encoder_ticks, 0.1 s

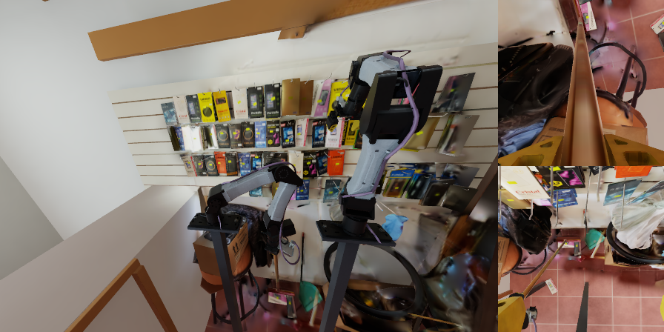R joints -12 77 99 -83 -7 -11, 277 -286 571, 49 2 -87, 2 -100 -1, 82. L joints -71 162 50 30 -16 36, 130 13 -23, 31 -4 -95, -91 27 -31, 22. Camera -416 12 672, 91 18 -36, 16 -98 -7
1915,2919,3172,1102,1969,1924,82,1239,3891,2615,2390,1862,2456,22

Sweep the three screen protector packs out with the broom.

1915,2919,3172,1102,1969,1924,83,1194,3887,2582,2342,1945,2399,0
